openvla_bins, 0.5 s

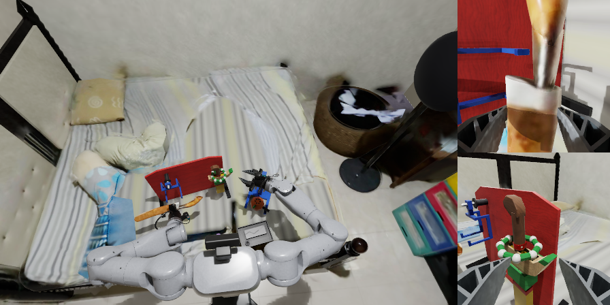R 76 126 1300, -85 -29 44, 49 -73 48, 45. L -315 316 1321, -25 -31 92, 21 91 36, 44. Camera 1524, -2 -55 -84

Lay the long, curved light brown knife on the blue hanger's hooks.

128 128 128 128 128 128 143 126 116 129 131 124 129 0
